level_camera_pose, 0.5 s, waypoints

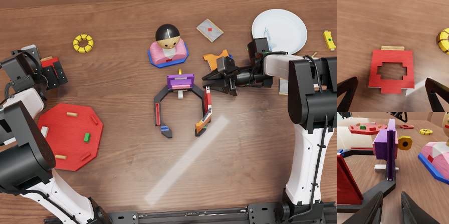R 106 820 382, -95 30 -3, -5 -3 100, 26. L -406 800 412, -22 70 68, 95 0 31, 92. Camera 850, -2 94 33, 100 2 0
R526705346405530497495497600026 L399700353478570568595500531092

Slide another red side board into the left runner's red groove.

R524700344404527495495500600025 L399700353478570568595500530093
